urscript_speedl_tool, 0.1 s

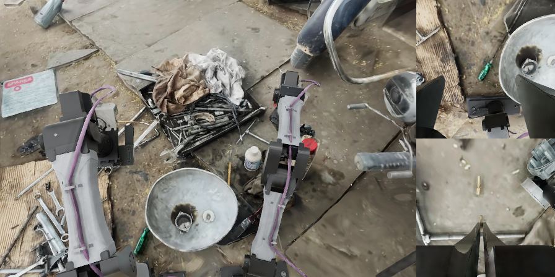R 256 789 602, 25 90 35, 75 5 -65, 4. L -265 599 345, -3 89 46, 100 -1 7, 87. Camera 852, -2 82 57, 100 2 0

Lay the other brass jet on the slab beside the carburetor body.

speedl(in_tool([-0.003, 0.003, 0.020, 0.02, -0.03, -0.02]), a=5) # right
rq_move(255) # right
speedl(in_tool([0.000, 0.000, 0.000, 0.00, 0.00, 0.00]), a=5) # left
rq_move(0) # left
